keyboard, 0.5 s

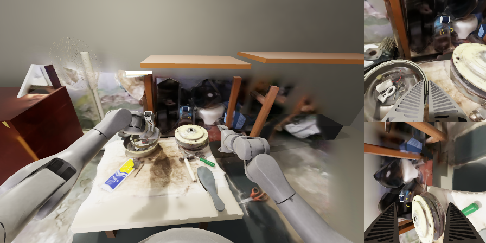R 213 478 656, -6 51 86, 4 86 -50, 119. L -147 529 733, 11 71 70, 99 -4 -12, 7. Base. Camera 665, 1 50 87, 100 -1 0

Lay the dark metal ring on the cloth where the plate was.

L> d44 f1 s53 e7 j1 x7
